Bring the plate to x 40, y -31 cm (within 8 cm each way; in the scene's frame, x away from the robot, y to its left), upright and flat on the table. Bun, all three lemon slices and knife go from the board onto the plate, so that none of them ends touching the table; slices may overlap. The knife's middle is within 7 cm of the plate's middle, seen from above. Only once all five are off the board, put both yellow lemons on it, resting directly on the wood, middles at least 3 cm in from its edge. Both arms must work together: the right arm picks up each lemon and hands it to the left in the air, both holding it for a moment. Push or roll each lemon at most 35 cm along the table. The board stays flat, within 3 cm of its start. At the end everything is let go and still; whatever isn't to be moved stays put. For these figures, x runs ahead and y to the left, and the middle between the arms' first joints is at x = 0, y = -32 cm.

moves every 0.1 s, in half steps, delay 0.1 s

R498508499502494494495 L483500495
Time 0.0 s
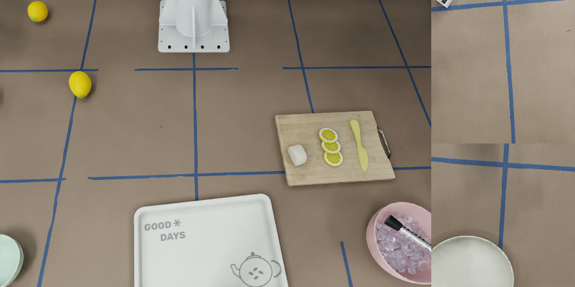C565 R292651348491599510401492489087 L692649376501600510400501501088

R495516497503488488495 L467500491
R489534495508474475484 L424498482500498500500
R484548490511462464484 L385496472
R478564488515448450473 L341494461500496500500
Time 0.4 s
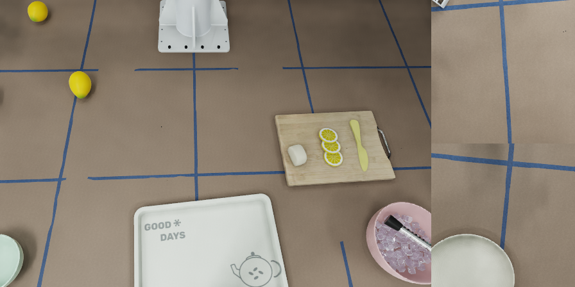C565 R291653348495599511401497484083 L688650375502600510400501501088

R475576485517438440474 L307494454499494502500
R473580485519434437471 L286494451501492502494
R473580485519432435473 L272494447501492502494
R476582488519436437474 L266494448501492502492
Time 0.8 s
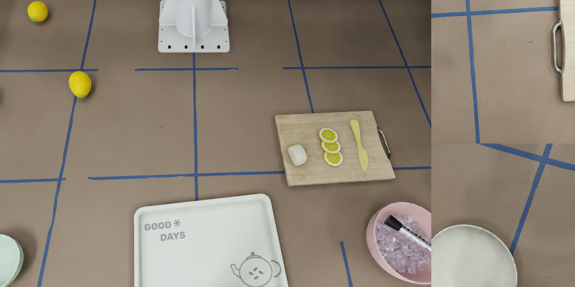C565 R288661347513597520410520462058 L668649370501600510400501499088

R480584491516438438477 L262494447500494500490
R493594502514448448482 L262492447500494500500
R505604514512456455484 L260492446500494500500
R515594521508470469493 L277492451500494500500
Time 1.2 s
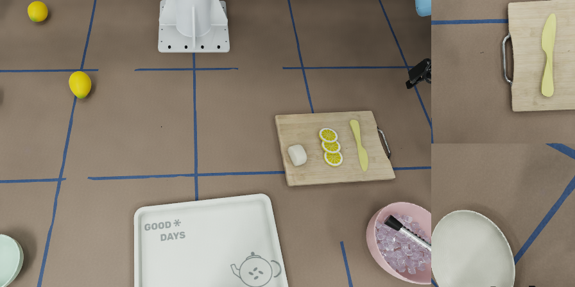C565 R286672346530589533431544443034 L640648363500599510400501496079

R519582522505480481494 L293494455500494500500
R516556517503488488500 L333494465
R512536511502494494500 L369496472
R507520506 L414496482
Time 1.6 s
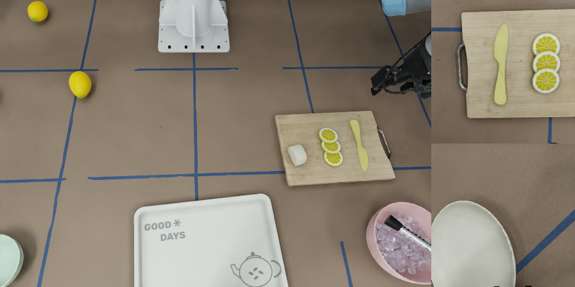C565 R288682348536585539442553438027 L613648357500599510400501493078

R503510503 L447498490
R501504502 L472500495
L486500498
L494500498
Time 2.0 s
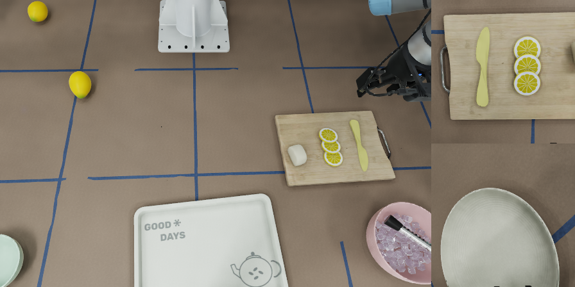C565 R288684349536585539443553438027 L607647356500599510400501493078

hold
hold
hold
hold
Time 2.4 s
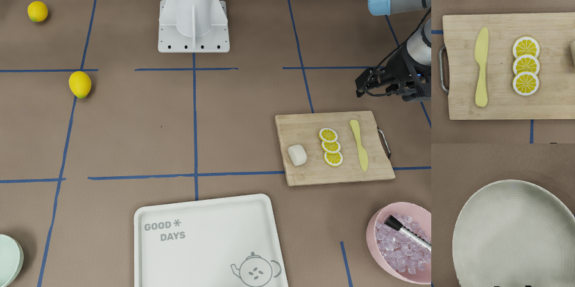C565 R288684349536585539443553438027 L606647355500599510400501493078

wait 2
R490500489500506500500 L493504496502498501500
R481500478500510500500 L487508493
R458500456500522500500 L475516485501494502500
R437498434498532499500 L464522480501494502500
R428502426498538499500 L448534470501490502495
R425504423498542499500 L435542463504488501495
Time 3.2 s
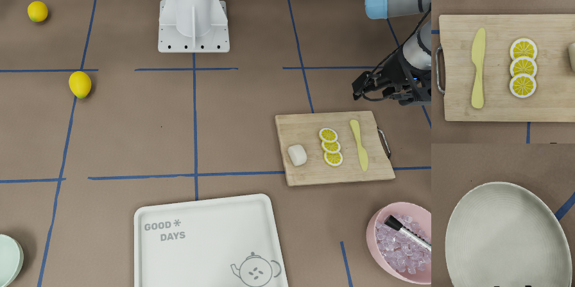C565 R284684345539585537438553442027 L604649354500599511400501491078

R445520440500534500500 L419552452504486501494
R467534458500528500500 L407558445506484502490
R491544479500518500500 L398564438506484502500
R507550496500510500500 L393568435506482502500
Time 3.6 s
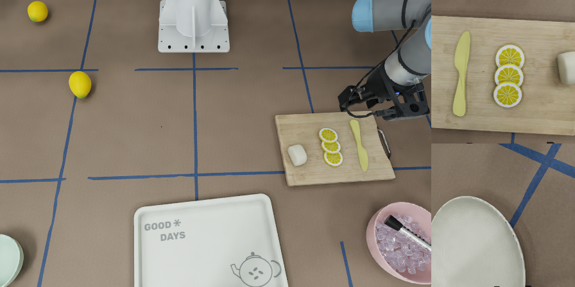C565 R277686338544585530430553452027 L595655348499599513401501485073

R517550505 L389570434506482502500
R522548510 L389570434505482503500
R516536510 L396566438505482503500
R511524507 L403560442505484503500
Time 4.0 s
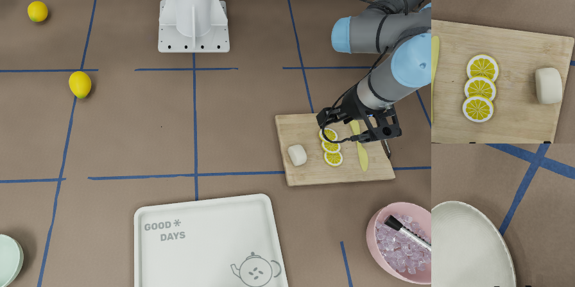C565 R278692338545585529429553454027 L583663340497599515403500478068

R505514503500502500472 L416552451504486501500
R501506502500502500472 L428544459504488501500
R499504502500502500472 L444534469502492501500
L457526476502494501500
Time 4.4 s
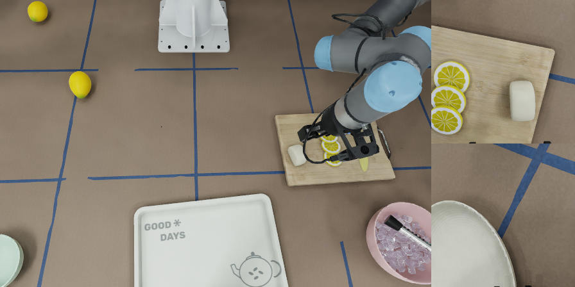C565 R279694338545585529429553454014 L571670334495599517404500471068

R499484502500500500485 L471518484
R499466502500500500495 L482510491
R500428500500500500495 L489506495
R498398499499500502495 L494502498
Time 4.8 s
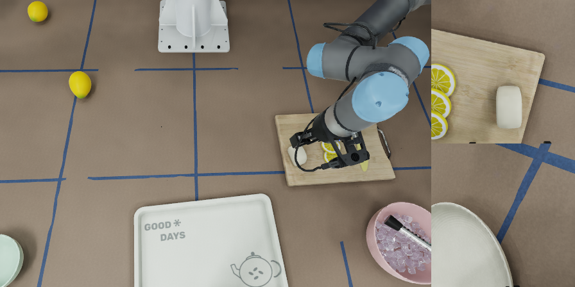C565 R279693338545584529429553455004 L568672332495598517405500470068

R498394499
R498400499
R498428501
R498454501
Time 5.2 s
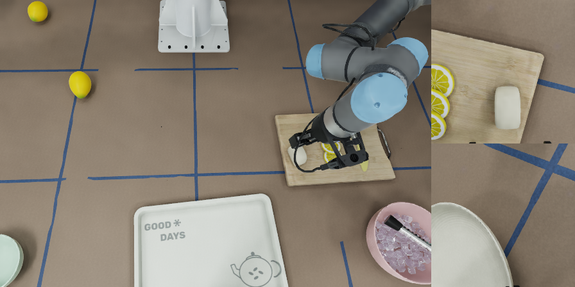C565 R279680338545585529428553454004 L568672332495598517405500470068

R498474501
R498486499
R498494499
R498496499
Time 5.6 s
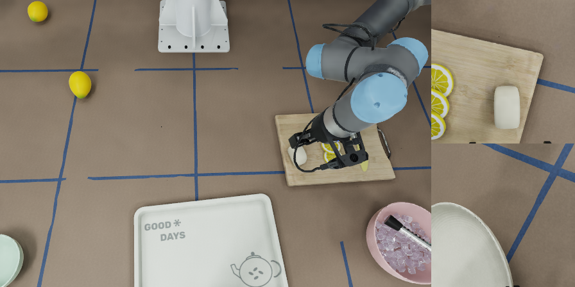C565 R279677338544585529428553454004 L568672332495598517405500470068

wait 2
R515498500 L501514496494498498500
R531496500 L503528495490498497500
R574494501 L507560489479498493500
R612494500 L510590486471496491500
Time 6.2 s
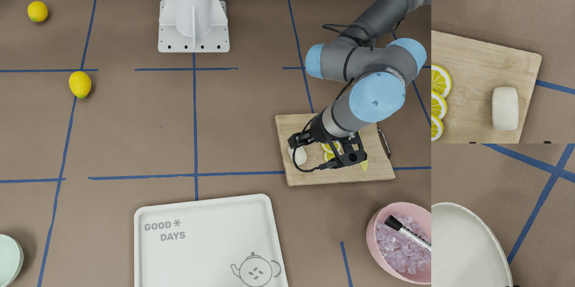C565 R282677338544585529428553454004 L568674331495599514405500469068

R657492501 L510608486471496491500
R691490504 L509616488473496491500
R716488504 L508602492481498493500
R730486506 L507584496488498497500
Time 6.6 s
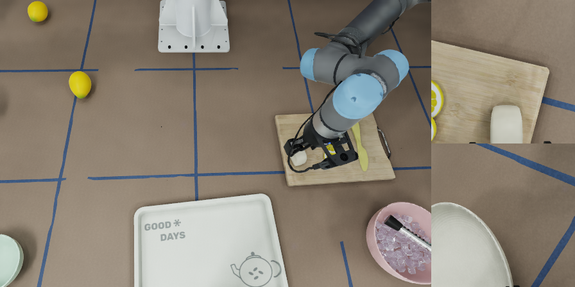C565 R297676338544585528428553454004 L568685330499600504405500468068

R738484508 L505558497494500498460
R741484509 L504536499498500499460
R743486509 L504520499498500499460
R743488511 L504510499
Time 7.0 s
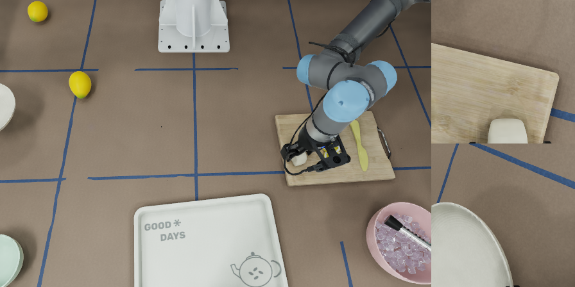C565 R329674338544585528428552454004 L569693329499600500405500468052

R743490511 L504492499501500498460
R742490513 L504476499501500498464
R745492512 L504448501501500498472
R745492512 L504420499500500500472
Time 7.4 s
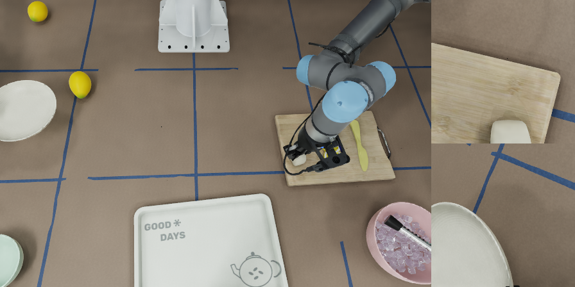C565 R354673340544585529428552455004 L569693330500600500405500468028

R744494514 L505416497500500500472
R744496514 L505422497
R744498514 L505444497
R744498516 L505464497
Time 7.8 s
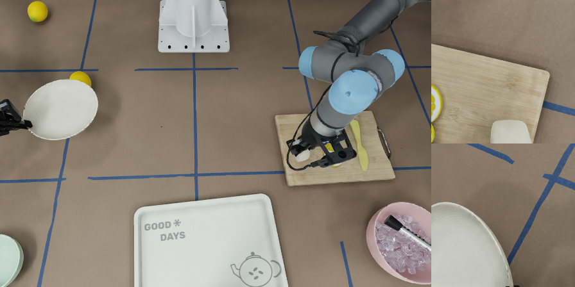C565 R382673341544585529428553455004 L568684330500600501405500468028

R746500516 L504480499
R745502518 L504488499
R745502518 L504494499
R745504520 L504498499
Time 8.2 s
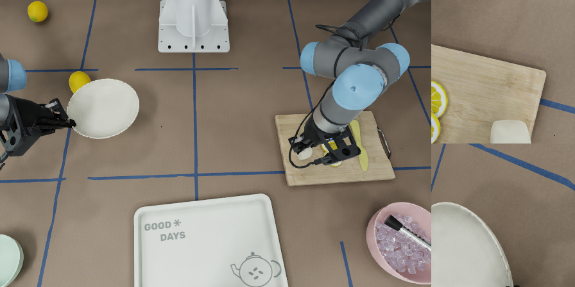C565 R415673343544585529428553454004 L568680329500600501405500468028

R745506520 L504500499
R743506520 L504502499
R745506520 L504502499
R742506522
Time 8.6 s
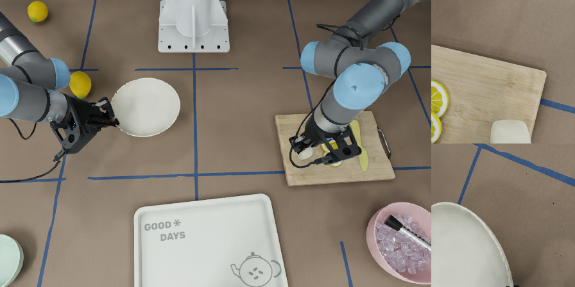C565 R444674345544585529428553454004 L569680329500600501405500468028

R730520520
R718532519
R680562516
R645588513
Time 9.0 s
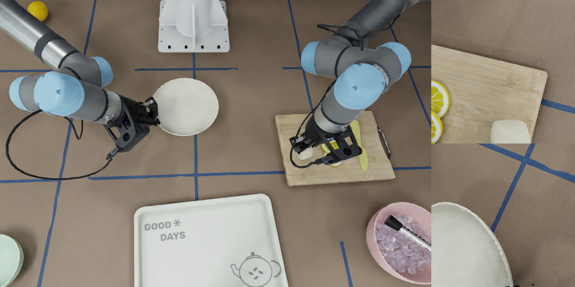C565 R468676347544585529428553454004 L569680329500600501405500468028

R599596509
R564596506
R536580505
R520564503
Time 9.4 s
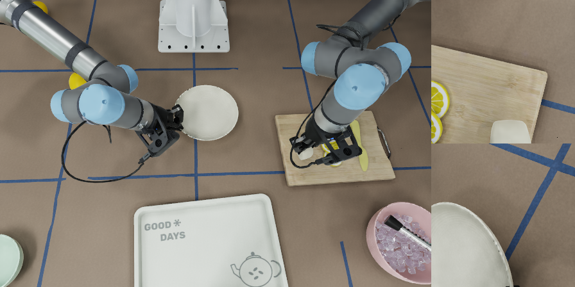C565 R481687348544585529428553454004 L569680329500600501405500468028

R512542501
R508526502
R506514502
R506506502
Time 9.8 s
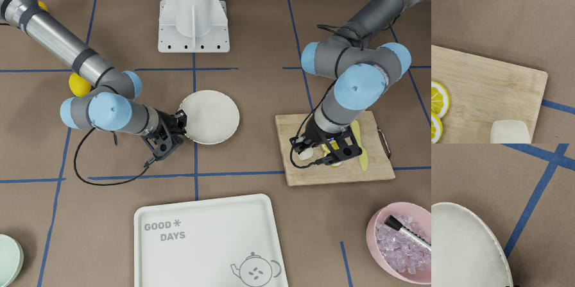C565 R482693348544585529428553455004 L569680329500600501405500468028

R504502499
R504500499
R504500499
hold
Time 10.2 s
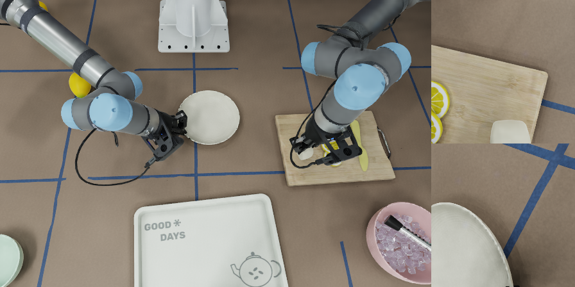C565 R483694348544585529428553454004 L569680329500600500405500468028

hold
R502500501501500498521
R502498501501500498521
R502498501500500500521
R502498501500500500521
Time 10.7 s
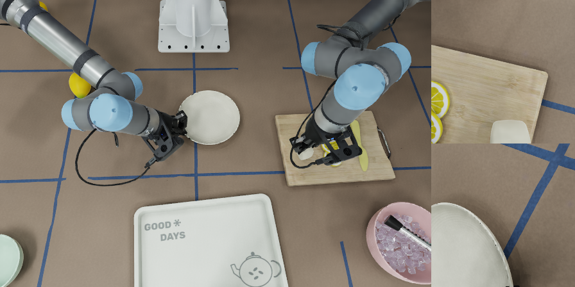C565 R483694348545585529428553455015 L569680329500600501405500468028

R502498501500500500510
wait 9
R491486496 L484500506
R484472490 L466500512500502500490
R460444486 L427500528500506500490
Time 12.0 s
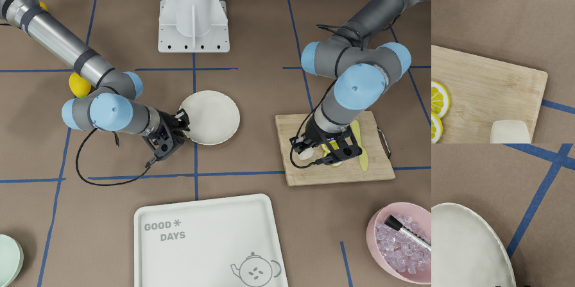C565 R484693349545585529429553454025 L569680330500600500405500468028

R435420479499502504500 L390500542500512500490
R404418502497504510508 L349500558500516500490
R379422527494508515508 L318500571500520500490
R349438564492510523517 L296500579500522500490
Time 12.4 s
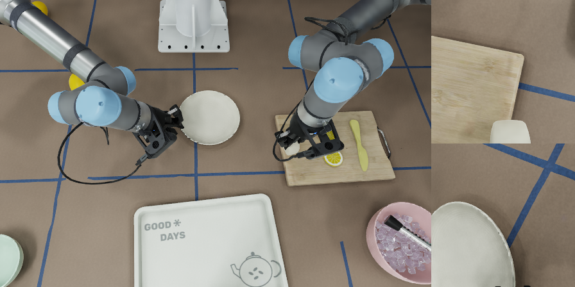C565 R477685347544585528428552454025 L557680334500600500404500472028

R326450591490514530517 L283500586500522500490
R310458612489516534520 L277500589500524500490
R300464626489516536518 L274498590500524500490
R296466633488516538520 L274500590500524500490
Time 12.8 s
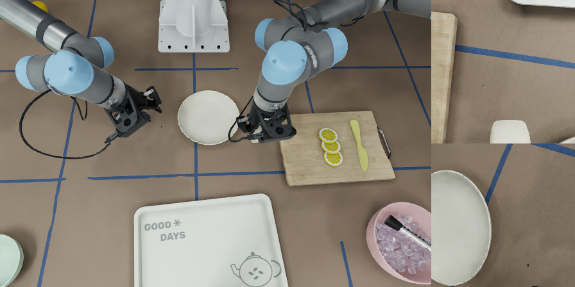C565 R458678357536591522420542457041 L532680343500600500402500481028

R294466635488518538518 L277502589500524500490
R292466634488518538519 L299520580500520500490
R291466636488518538518 L321540569500518500490
R292464634488518538519 L365564552500512500490
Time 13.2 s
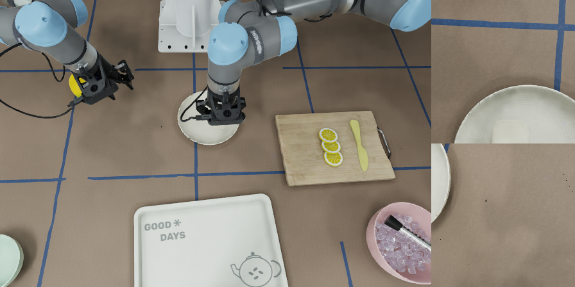C565 R434674373523596516412527461060 L506681353500600500400500491028

R294464635488518538518 L400584536500508500490
R306466625489516536517 L436582523
R321468617489514534516 L462576513
R356474593492512529510 L480554507
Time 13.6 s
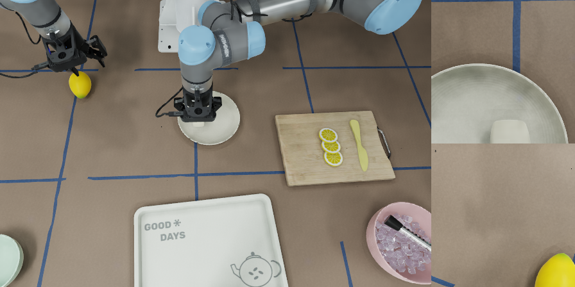C565 R410671389508599510406511466077 L492689358500600500400500495028

R386480572494510521509 L489536503
R424486546496506515500 L493520502
R454492527497504510500 L496510501
R474496514 L498506501
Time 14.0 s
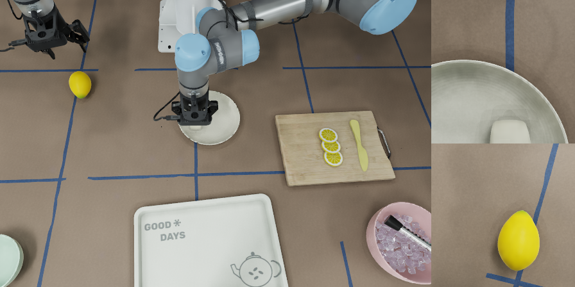C565 R395668399499600507404501470087 L491694359500600500400500495028

R486498507 L498504501
R491500504
R493500502
R494502500
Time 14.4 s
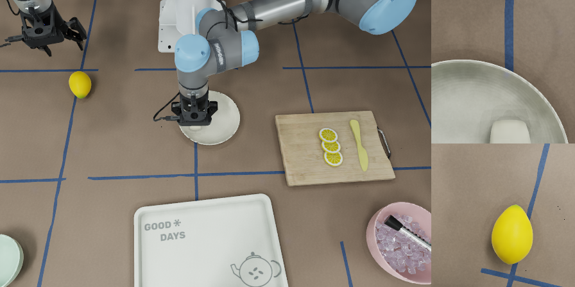C565 R394667399498600506404499471087 L491695359500600500400500495028

R494502500
R494502500
R494502500
R496502501
R496502501
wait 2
L500500500500500500521
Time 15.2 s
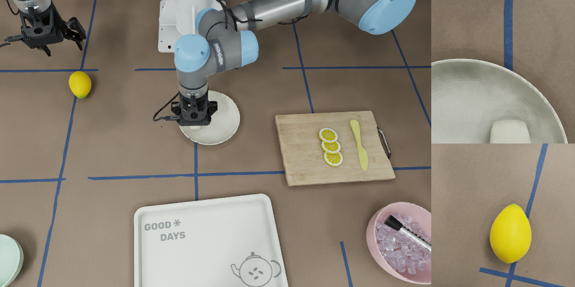C565 R394668400497600506404499471087 L490695359500600500400500495028

L500500500500500500521
L500500500500500500521
L500500500500500500521
L500500500500500500514
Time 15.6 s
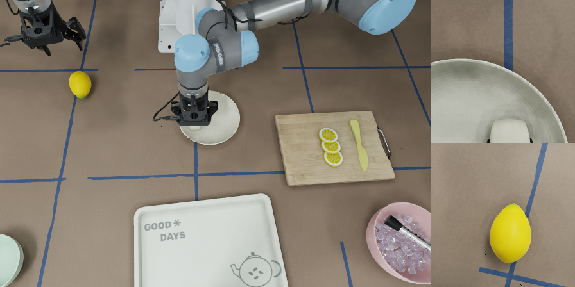C565 R393668400497600506404499471087 L490695359500600500400500495048

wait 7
L502484501
L504468499
L513434499
L523408498
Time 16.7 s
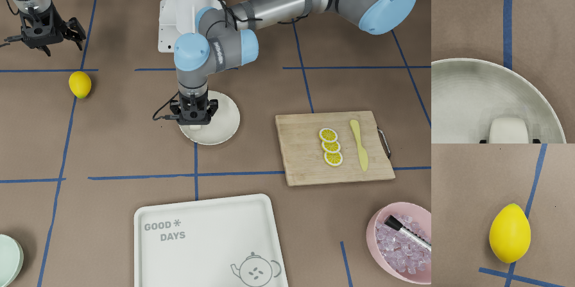C565 R393668400497600506404499471087 L490693359500600500400500495048

L557404494
L587412492504500499500
L631434489506500500507
L667456485508500500507
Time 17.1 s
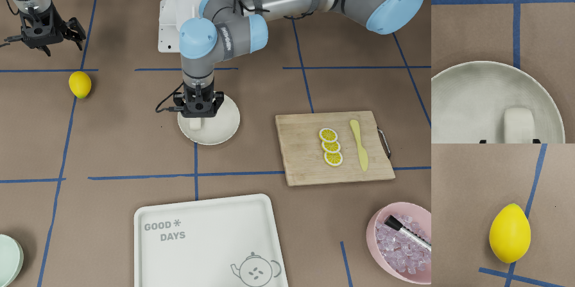C565 R393668400497600506404499471087 L497682359500600501400500495048

L697472483510500501511
L716482482510500501511
L726486480510500501509
L730488481510500501508
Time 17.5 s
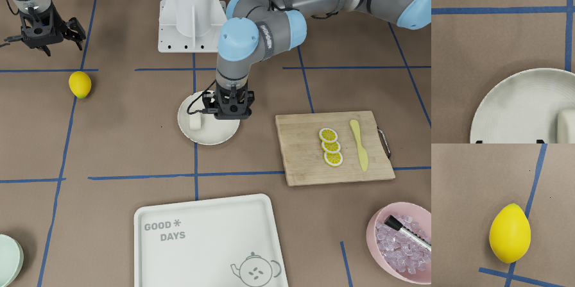C565 R393668400497600506404499471087 L520679356500600505400500496059

L732488482510500501509
L732488482510500501509
L732488482510500501509
L732488482510500501509
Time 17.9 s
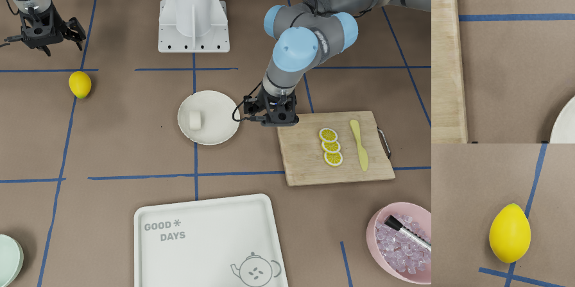C565 R393668400497600506404499471087 L544678354500600509400500496065

L732488482510500501509
L732488482510500501508
L713490483510500501507
L696490485510500501507
